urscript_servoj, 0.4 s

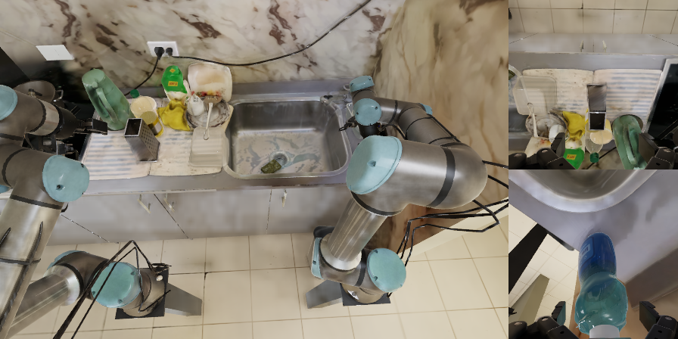R joints 73 -78 107 -99 -119 128, 427 -504 366, -43 -37 -82, 66 -75 0, 88. L joints 72 -126 111 -103 -82 -16, 378 443 650, 48 0 -88, 0 100 0, 88. Camera -122 -4 1257, 50 -2 -86, -5 -100 -1
servoj([1.2822, -1.3597, 1.8658, -1.7202, -2.0687, 2.2328]) # right
rq_move(0) # right
servoj([1.2627, -2.1934, 1.9396, -1.7972, -1.4312, -0.2763]) # left
rq_move(0) # left

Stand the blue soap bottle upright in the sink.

servoj([1.2745, -1.3596, 1.8906, -1.7473, -2.0740, 2.2250]) # right
